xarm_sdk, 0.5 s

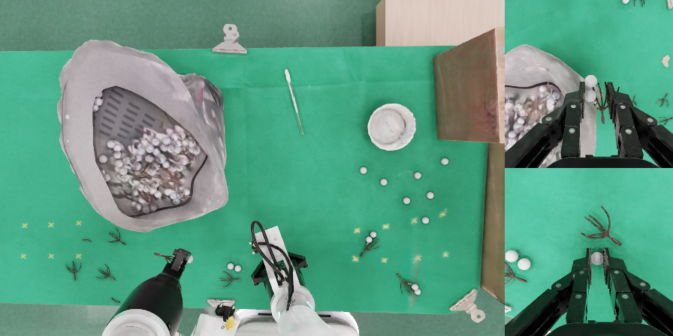R 349 128 20, 7 15 -99, 34 -93 -12, 13. L 401 281 251, 4 3 -100, -92 39 -2, 24. Camera 625 126 889, -10 6 -99, 2 -100 -6
right.set_servo_cartesian([348.5, 127.5, 20.0, -173.3, -6.3, 19.3])
right.set_gripper_position(108)
left.set_servo_cartesian([401.2, 280.9, 250.7, -178.7, 2.6, -112.8])
left.set_gripper_position(205)

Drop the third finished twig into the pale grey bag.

right.set_servo_cartesian([348.0, 129.8, 16.5, -173.3, -6.8, 19.6])
right.set_gripper_position(197)
left.set_servo_cartesian([401.1, 280.0, 251.3, -178.6, 2.4, -112.7])
left.set_gripper_position(18)
